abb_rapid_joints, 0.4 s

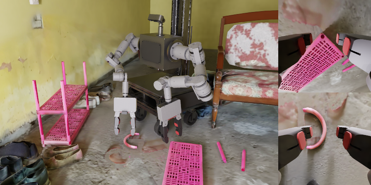R joints -39 108 16 -50 41 71 14, 376 57 72, 16 20 -97, 77 -64 -1, 106. L joints 23 44 10 -118 110 -79 -165, 158 371 116, -15 4 -99, -99 6 15, 106. Camera 1239 1547 1042, -52 -78 -34, -83 56 0
T_ROB_R: MoveAbsJ [-38.8,107.9,15.8,-49.8,41.2,70.9,14.4], vmax, fine, tool0;
T_ROB_R: g_MoveTo 106.0;
T_ROB_L: MoveAbsJ [22.9,44.1,10.1,-118.4,109.8,-79.3,-164.7], vmax, fine, tool0;
T_ROB_L: g_MoveTo 106.0;

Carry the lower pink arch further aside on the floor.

T_ROB_R: MoveAbsJ [-39.3,109.5,16.3,-48.4,40.2,70.4,13.0], vmax, fine, tool0;
T_ROB_L: g_MoveTo 105.9;
